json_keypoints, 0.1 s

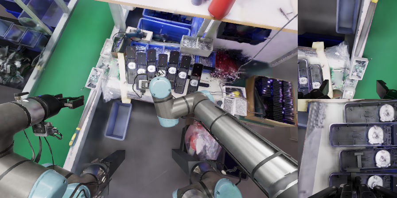R 530 -48 101, 42 -3 -91, 91 -7 42, 10. L 402 323 277, 48 -5 -88, 10 100 0, 87. Camera 264 6 767, 25 -1 -97, -2 -100 1
{"right": {"points": [480.3, -44.5, 209.7, 516.7, -47.4, 94.5, 543.5, -49.6, 106.8]}, "left": {"points": [345.2, 328.4, 382.4, 407.5, 375.9, 277.0, 397.3, 269.6, 277.1]}}

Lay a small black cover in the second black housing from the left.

{"right": {"points": [508.4, 34.4, 187.5, 549.4, 32.2, 74.3, 567.5, 31.1, 82.7]}, "left": {"points": [345.2, 328.3, 382.4, 407.6, 376.0, 277.0, 397.4, 269.3, 277.2]}}
